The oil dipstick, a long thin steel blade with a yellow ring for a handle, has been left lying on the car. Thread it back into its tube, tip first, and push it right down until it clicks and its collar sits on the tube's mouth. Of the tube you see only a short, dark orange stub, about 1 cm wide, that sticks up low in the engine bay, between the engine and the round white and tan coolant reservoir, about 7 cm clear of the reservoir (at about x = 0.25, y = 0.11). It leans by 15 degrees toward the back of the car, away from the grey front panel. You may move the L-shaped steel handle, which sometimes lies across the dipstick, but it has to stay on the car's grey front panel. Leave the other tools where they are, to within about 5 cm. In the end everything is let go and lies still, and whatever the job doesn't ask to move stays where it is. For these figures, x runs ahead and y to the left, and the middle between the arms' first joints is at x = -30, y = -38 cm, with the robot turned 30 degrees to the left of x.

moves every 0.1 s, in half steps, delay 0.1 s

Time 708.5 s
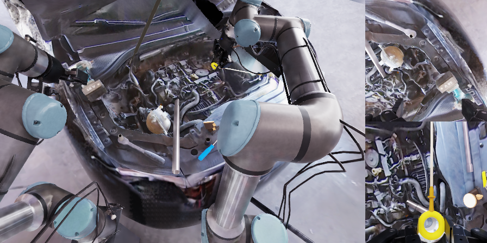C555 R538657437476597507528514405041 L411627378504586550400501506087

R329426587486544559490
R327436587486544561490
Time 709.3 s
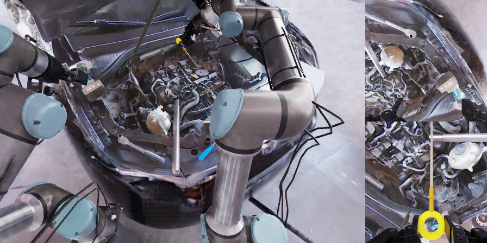C555 R497643459435574515484506401041 L411627378504586550400501506087

R321532589486540559490
R329566585487536551490
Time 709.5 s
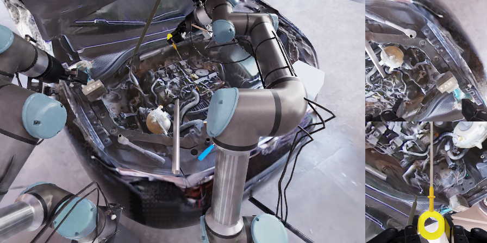C555 R486643465428566520475501403041 L411627378504586550400501506087

R337596580489532545490
R362614567492524535490
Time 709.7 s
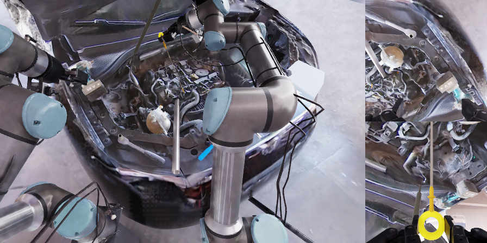C555 R473647472422557526465494406041 L411627378504586550400501506087

R385626553494516524490
R414610537495510516490
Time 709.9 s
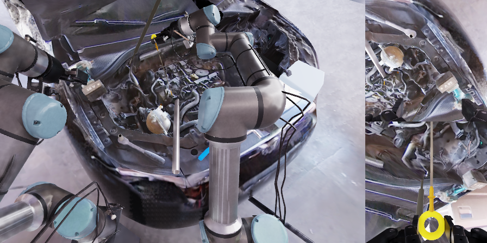C555 R465654476419552529461490408041 L411627378504586550400501506087

R437594526497506510490
R459562517498502506490
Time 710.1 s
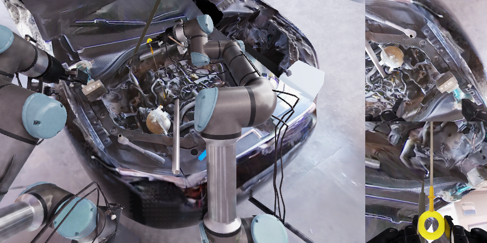C555 R460661478418549530460488409041 L411627378504586550400501506087

R475540510
R486522505
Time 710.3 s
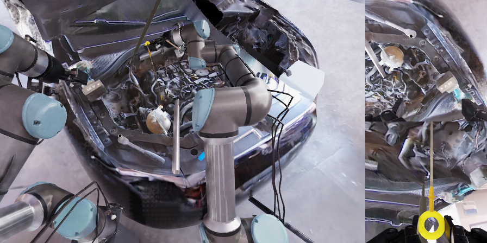C555 R459663479418549530460487409041 L411627378504586550400501506087

R492512502
R494506500
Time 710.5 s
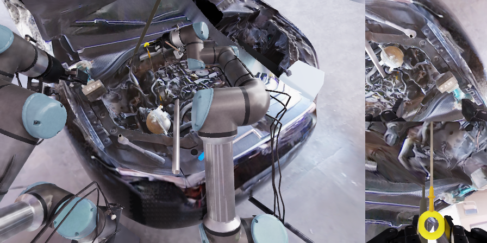C555 R458665479418548530460487409041 L411627378504586550400501506087

R496504500
hold
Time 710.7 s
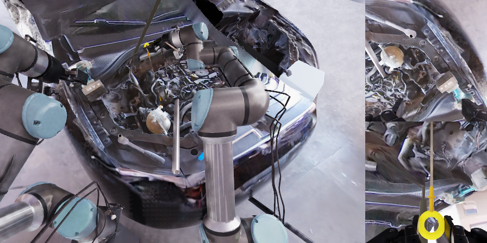C555 R458665479418548530460487409041 L411627378504586550400501506087

hold
hold
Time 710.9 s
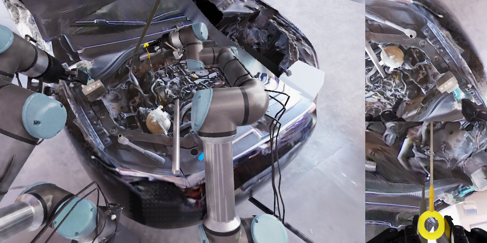C555 R457666479418548530460487409041 L411627378504586550400501506087

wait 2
R504510498
R506522496498502500490
R507532492
R509540491
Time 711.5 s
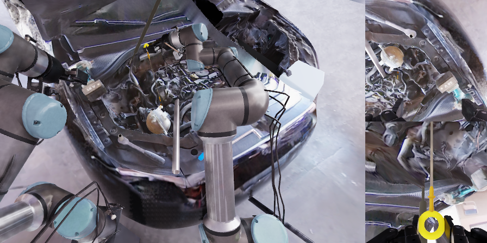C555 R457667479418548530460487409041 L411627378504586550400501506087

R511544491
R511546491
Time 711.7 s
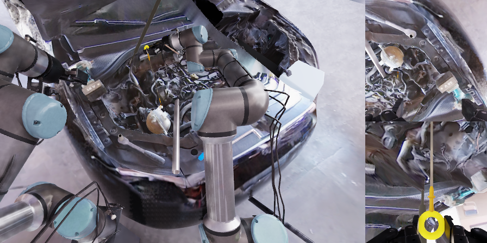C555 R458669478418548530460486410041 L411627378504586550400501506087

R513556489
R513566487
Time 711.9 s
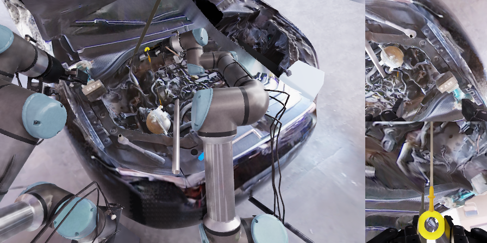C555 R458671478418548530459486410041 L411627378504586550400501506087

R517586483496500492490
R519600479493498486490
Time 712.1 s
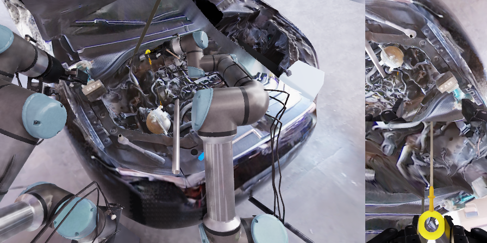C555 R459675477418548530459486410041 L411627378504586550400501506087

R521612477491498481490
R522622475489496477490
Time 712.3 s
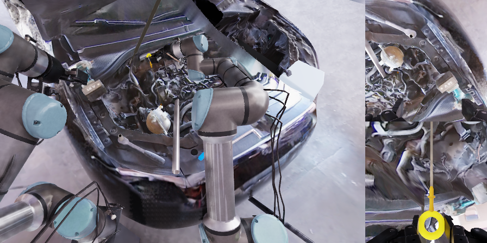C555 R460680476419550529459486410041 L411627378504586550400501506087

R522624473488496475490
R520624473488496473490
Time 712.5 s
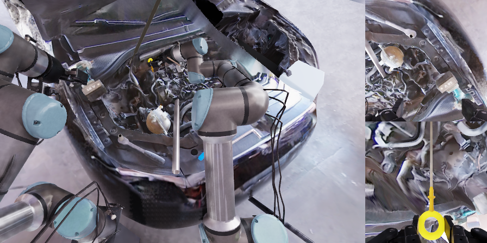C555 R461687474421555527459486410041 L411627378504586550400501506087

R518608475489496477490
R515592479491498479490
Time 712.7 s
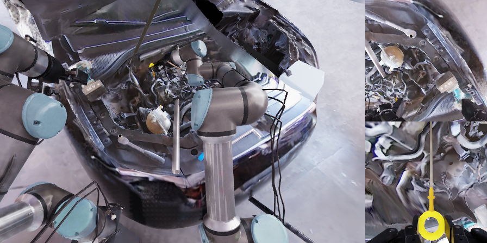C555 R462696472425561525459486410041 L411627378504586550400501506087

R511564485493498484490
R507542490495498490490
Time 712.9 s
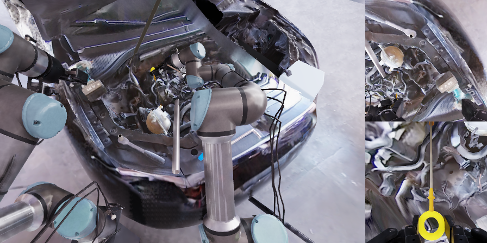C555 R463700471426563524459486410041 L411627378504586550400501506087

R506524494498500494490
R504514496
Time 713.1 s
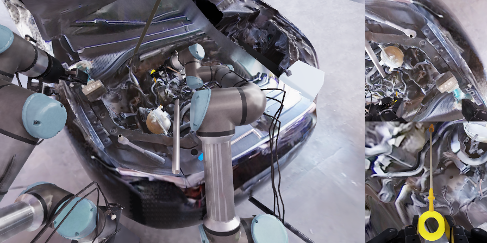C555 R463703471428565523459486410041 L411627378504586550400501506087

R502508498
R502506498
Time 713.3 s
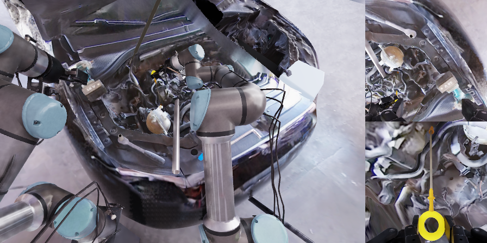C555 R464703471428566523459486410041 L411627378504586550400501506087

hold
hold
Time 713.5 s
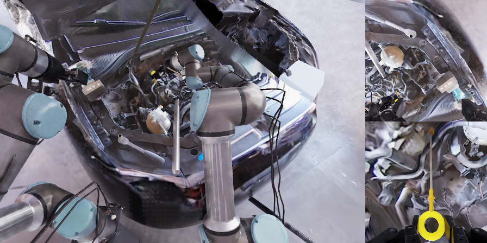C555 R464704470429566523459486410041 L411627378504586550400501506087

hold
hold
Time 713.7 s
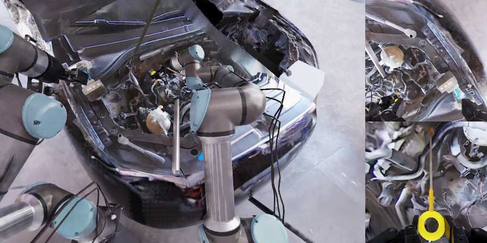C555 R464704470429566523459486410041 L411627378504586550400501506087

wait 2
R500510496500498498490
R501524490500498494490
R505550482497496488490
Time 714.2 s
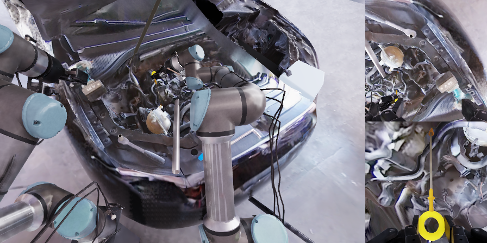C555 R464705470429567523459487410041 L411627378504586550400501506087

R508574475495496482490
R514598473491496477490
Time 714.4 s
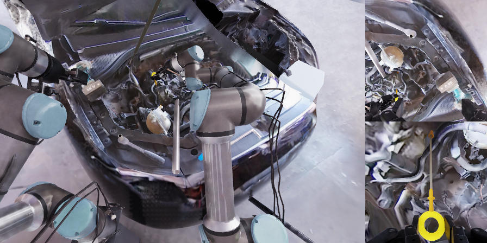C555 R464706469430568522459487410041 L411627378504586550400501506087

R516616471488496473490
R518624471486496473490
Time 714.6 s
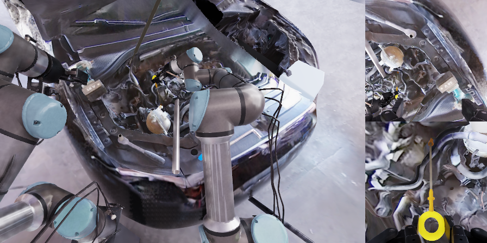C555 R465712468433571521459488410041 L411627378504586550400501506087

R520626471486496473490
R518608475489496477490
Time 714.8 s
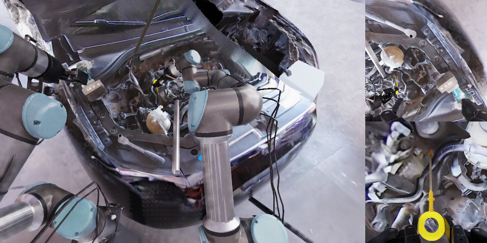C555 R466719466437576518459488410041 L411627378504586550400501506087

R515590479491496481490
R511562485493498486490
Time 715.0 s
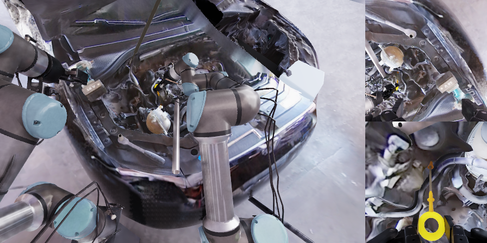C555 R467726465441579516459487410041 L411627378504586550400501506087

R505538490496498492490
R504522496
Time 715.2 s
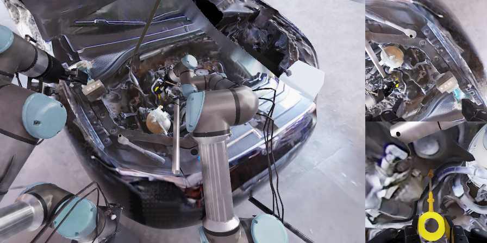C555 R468730464443581514459487410041 L411627378504586550400501506087

R502512498
R500506498
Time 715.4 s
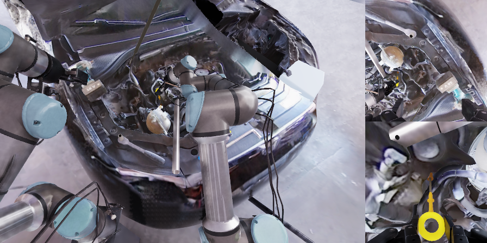C555 R468731463444582514459487410041 L411627378504586550400501506087

R500504500
hold
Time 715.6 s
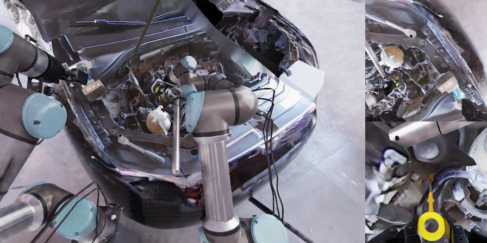C555 R468732463444582513459487410041 L411627378504586550400501506087

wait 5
R502512496
R504526494
R505540490
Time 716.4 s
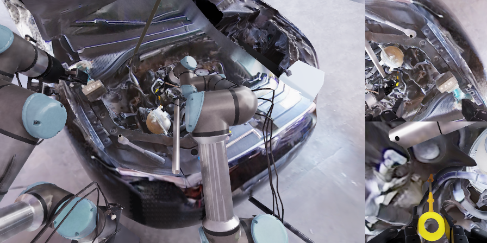C555 R468732463444582513459487409041 L411627378504586550400501506087

R507550488
R509550487
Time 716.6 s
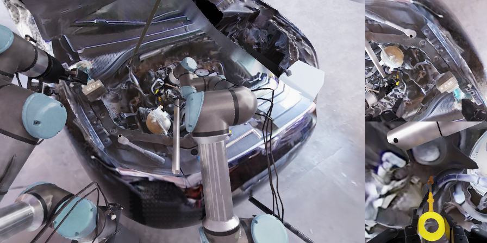C555 R468734463444582513460487409041 L411627378504586550400501506087

R509546489
R509538491
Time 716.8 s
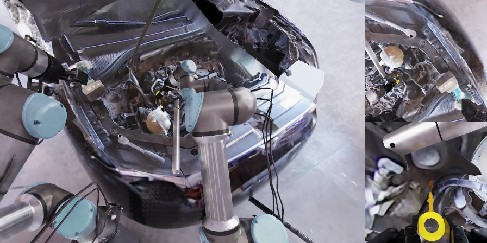C555 R468737462444582513460487409041 L411627378504586550400501506087

R508534494
R506530494
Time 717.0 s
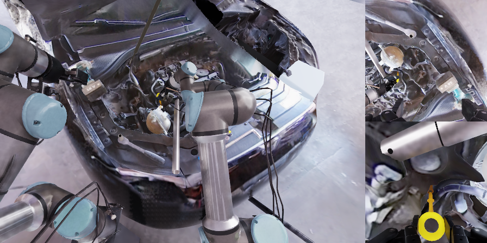C555 R469740461444582513460487409041 L411627378504586550400501506087

R506528494
R506524496
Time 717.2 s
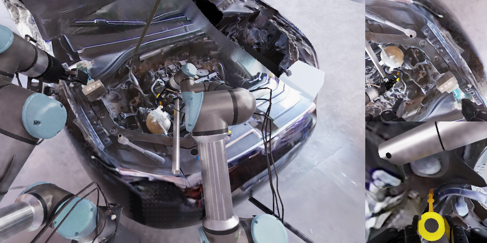C555 R469741461444582513460487409041 L411627378504586550400501506087

R506526494
R504520496
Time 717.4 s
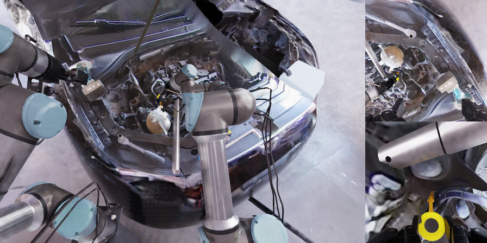C555 R469742461444582514460487409041 L411627378504586550400501506087

R504518496
R504518496
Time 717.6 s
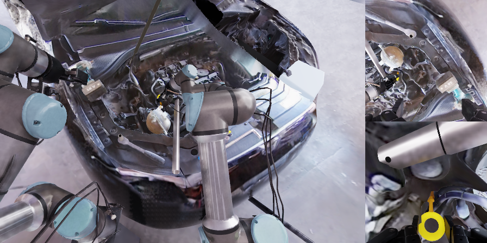C555 R470743461444582514460488409041 L411627378504586550400501506087

R502512498
R502512498
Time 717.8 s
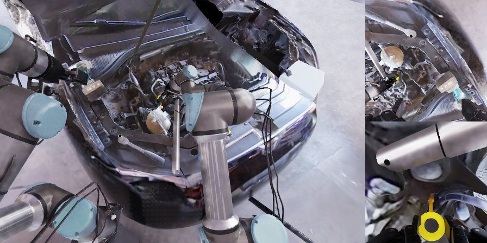C555 R470743461444582514460488409041 L411627378504586550400501506087

R502512498
R502512498
R502512498
R502512498
R502512498
R502512498
R502512498
R502512498
R502510498500500498516
R502510498498500498516
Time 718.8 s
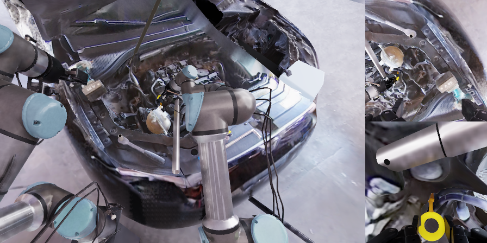C555 R470743461444582514460488409041 L411627378504586550400501506087

R504510498498500498516
R504510498498500498516
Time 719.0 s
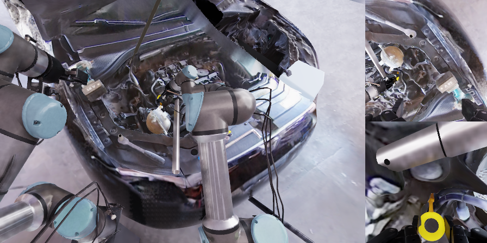C555 R470743461444582514460488409041 L411627378504586550400501506087

R514494495500502498516
R524468493
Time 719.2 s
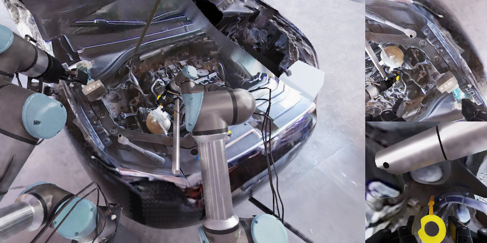C555 R470745460445582513460487409057 L411627378504586550400501506087

R541436489
R555408489
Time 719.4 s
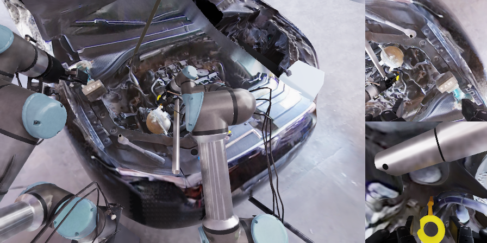C555 R471743460445582513459488410057 L411627378504586550400501506087

R563378486
R567354484
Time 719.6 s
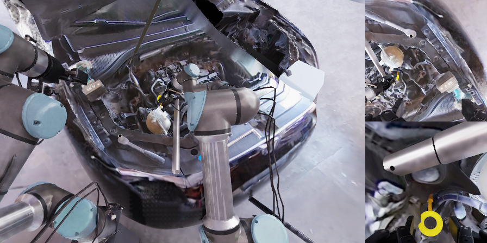C555 R475737459445582514459488410057 L411627378504586550400501506087

R563344484
R559342484
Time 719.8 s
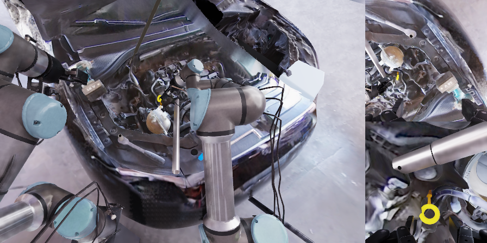C555 R478730458445582514459488410057 L411627378504586550400501506087

R547368487
R537392490
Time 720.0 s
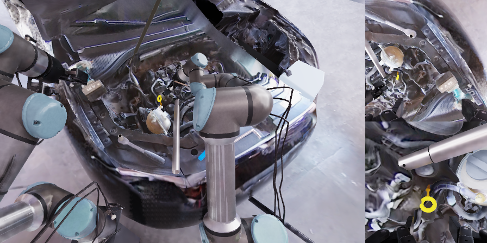C555 R482719457445582514459488410057 L411627378504586550400501506087

R526428492
R516454495
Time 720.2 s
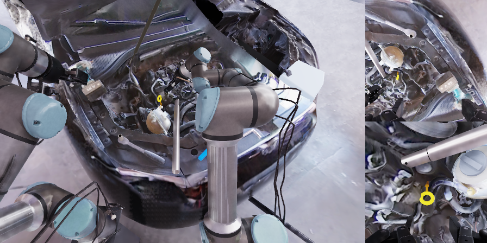C555 R483714457445582514459488410057 L411627378504586550400501506087

R510474497
R506486498
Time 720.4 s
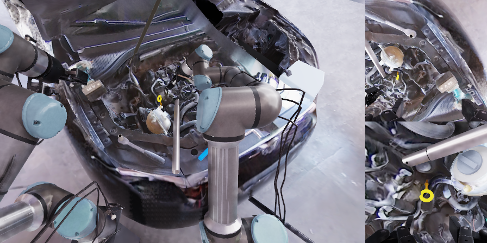C555 R484711457445582514459488410057 L411627378504586550400501506087

R504492500
R502496500
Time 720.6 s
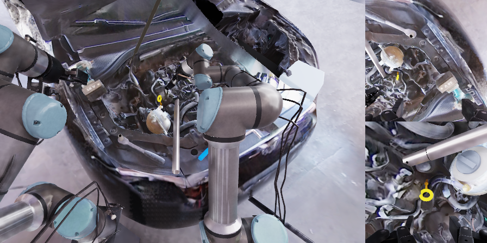C555 R485710456445582514459488410057 L411627378504586550400501506087

hold
hold
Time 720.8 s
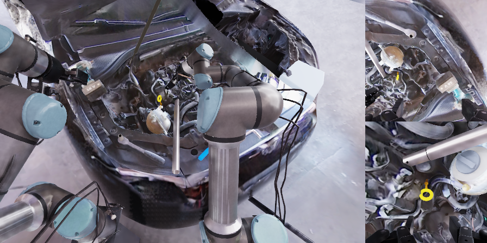C555 R485710456445582514459488410057 L411627378504586550400501506087

hold
hold
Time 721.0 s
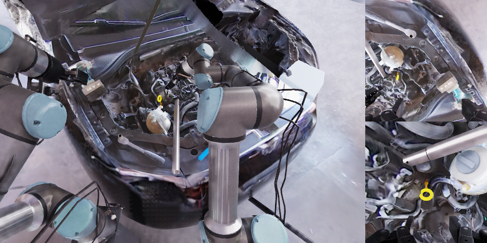C555 R485710456445582514459488410057 L411627378504586550400501506087

hold
hold
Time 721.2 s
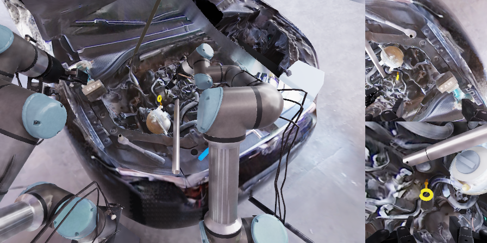C555 R485710456445582514459488410057 L411627378504586550400501506087

hold
hold
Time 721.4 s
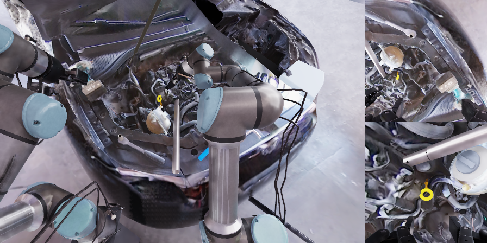C555 R485710456445582514459488410057 L411627378504586550400501506087

hold
hold
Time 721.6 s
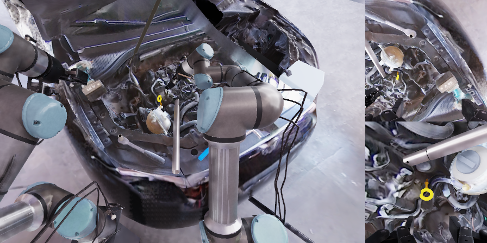C555 R485709457445582514459488410057 L411627378504586550400501506087

hold
hold
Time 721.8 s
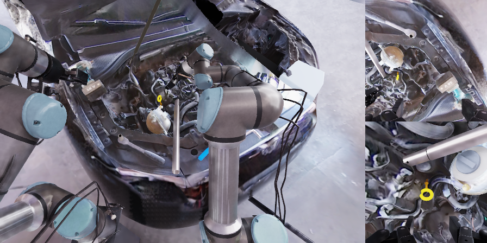C555 R485710457445582514459488410057 L411627378504586550400501506087

hold
hold
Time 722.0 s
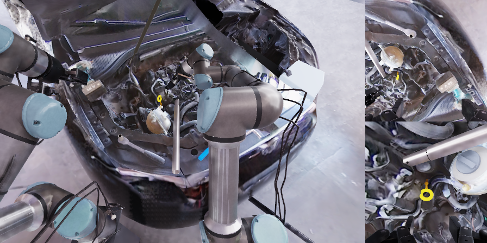C555 R485710457445582514459488410057 L411627378504586550400501506087

done
